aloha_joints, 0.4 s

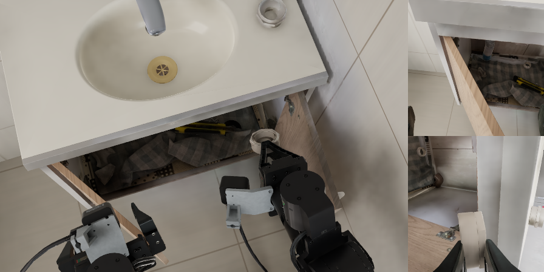R joints 15 46 68 -52 9 -85, 249 -102 447, 86 6 -50, 50 4 87, 18. L joints 7 40 74 -66 -4 -4, 189 176 459, 83 17 -53, 21 -98 2, 98. Camera 43 52 1245, 31 -7 -95, -22 -98 0
[0.126, 0.692, 1.291, -1.157, -0.070, -0.062, 1.00, 0.259, 0.811, 1.188, -0.909, 0.154, -1.481, 0.18]

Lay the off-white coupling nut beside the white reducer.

[0.126, 0.692, 1.291, -1.157, -0.070, -0.062, 1.00, 0.127, 1.183, 1.832, -1.255, 0.205, -1.434, 0.05]
